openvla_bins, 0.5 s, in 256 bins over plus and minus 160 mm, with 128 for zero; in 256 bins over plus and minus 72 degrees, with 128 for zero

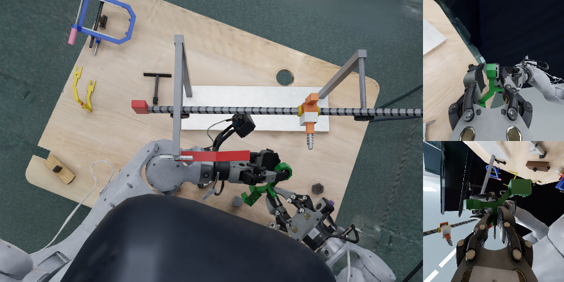R 133 111 897, -66 -66 36, -60 75 27, 12. L 144 64 897, 98 6 17, 13 42 -90, 34. Camera 1092, 0 -16 -99

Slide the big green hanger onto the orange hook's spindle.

132 128 117 139 135 125 0 59 146 156 143 112 134 73
